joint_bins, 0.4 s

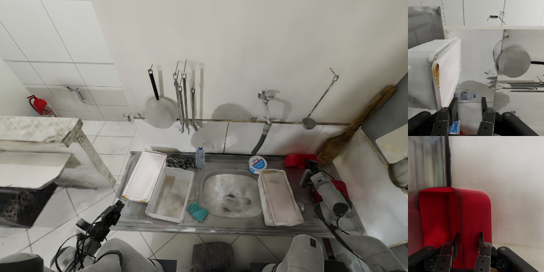R joints 68 -98 -110 -114 -149 176 -44, 605 -598 145, 95 4 -31, 31 -4 95, 32. L joints -31 -25 120 -163 -61 106 76, 284 475 197, 92 -40 1, -1 0 100, 40. Camera -75 52 1162, 65 1 -76, 2 -100 1

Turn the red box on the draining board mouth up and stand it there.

133 127 131 133 118 129 139 9 128 128 128 128 128 128 128 115
